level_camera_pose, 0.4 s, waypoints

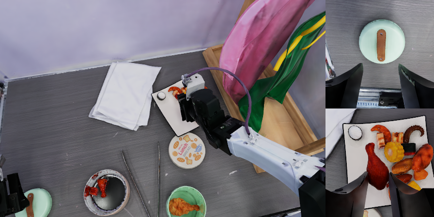R 89 670 334, -31 55 77, 92 -3 39, 34. L -428 667 10, -7 96 28, 96 -1 27, 57. Camera 769, 0 90 43, 100 0 0
R522667334469555577592497539034 L393667253493596528596499527057

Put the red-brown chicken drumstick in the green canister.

R523633301467584542567490574000 L393667253493596528596500527058
